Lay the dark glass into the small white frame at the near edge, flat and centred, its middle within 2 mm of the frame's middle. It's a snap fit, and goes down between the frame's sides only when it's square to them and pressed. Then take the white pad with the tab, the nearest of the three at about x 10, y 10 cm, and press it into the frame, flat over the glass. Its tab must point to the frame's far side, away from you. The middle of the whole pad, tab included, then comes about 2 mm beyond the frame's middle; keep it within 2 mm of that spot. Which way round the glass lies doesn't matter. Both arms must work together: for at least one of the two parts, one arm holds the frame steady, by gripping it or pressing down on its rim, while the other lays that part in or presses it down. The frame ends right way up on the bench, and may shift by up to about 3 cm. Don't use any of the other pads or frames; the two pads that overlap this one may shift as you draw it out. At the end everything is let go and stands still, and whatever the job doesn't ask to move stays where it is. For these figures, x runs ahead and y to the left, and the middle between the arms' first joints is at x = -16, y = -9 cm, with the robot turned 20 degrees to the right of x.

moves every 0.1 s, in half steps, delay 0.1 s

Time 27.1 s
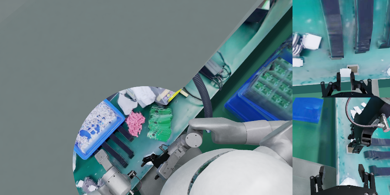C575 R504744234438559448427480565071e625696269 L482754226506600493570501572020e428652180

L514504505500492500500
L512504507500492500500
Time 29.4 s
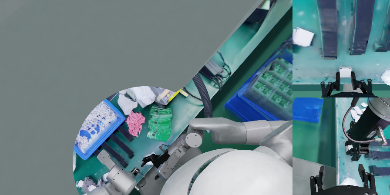C575 R504744234438559448427480565071e625696269 L486756228507600494563501578025e428656185

Le502504491
Le503504490
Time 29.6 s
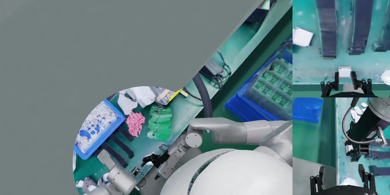C575 R504744234438559448427480565071e625696269 L487756228507600494563501578028e428656185

hold
hold
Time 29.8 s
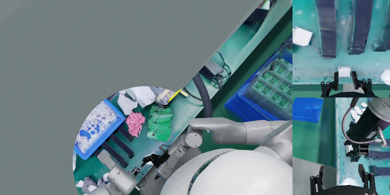C575 R504744234438559448427480565071e625696269 L487756228507600494562501578029e428657184

hold
L497492500
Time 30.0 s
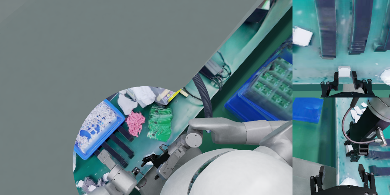C575 R504744234438559448427480565071e625696269 L487756228507600494562501578029e428657184

L497486500502502501500
L498492503504506501484
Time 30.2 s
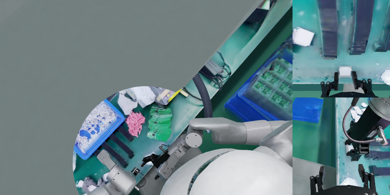C575 R504744234438559448427480565071e625696269 L486756228506600493563501578029e428657184

L496498505504508501484
L498502503503508502476
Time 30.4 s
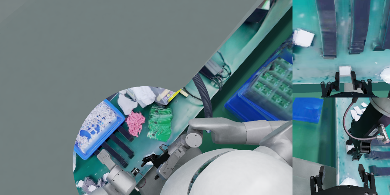C575 R504744234438559448427480565071e625696269 L486755228506600495565500576021e428656183

L498502503503508502484
L502502501502504501494
